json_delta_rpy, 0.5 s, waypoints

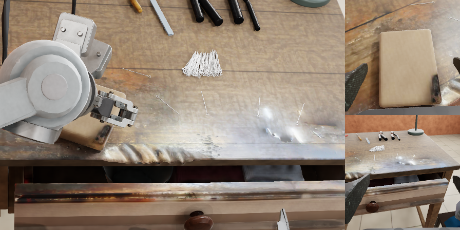R 542 -213 118, 96 14 -24, 15 -99 1, 100. L 694 114 34, 62 -6 -79, -8 -100 2, 100. Camera -6 -7 831, 67 0 -74, 19 -97 17

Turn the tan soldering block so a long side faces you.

{"left": {"position": {"x": 7.1, "y": 2.4, "z": -22.3}, "rotation": {"roll": 0.6, "pitch": -0.1, "yaw": 0.1}}}
